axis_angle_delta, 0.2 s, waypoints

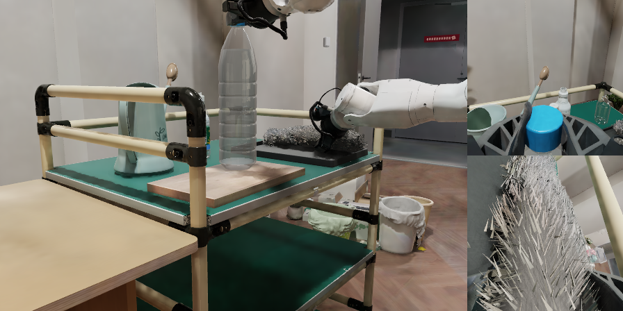R 649 -276 74, 71 -53 -47, 2 -64 77, 82. L 620 146 373, 93 -32 -20, -33 -95 0, 24. Camera 5 829 262, 66 -72 -19, -74 -67 0

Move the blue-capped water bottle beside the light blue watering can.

right rotation: -0.29 -0.90 0.31 0.1; gripper: 8.3
left position: 0.2 -0.1 1.0; rotation: -0.30 -0.95 0.09 1.6; gripper: 0.0
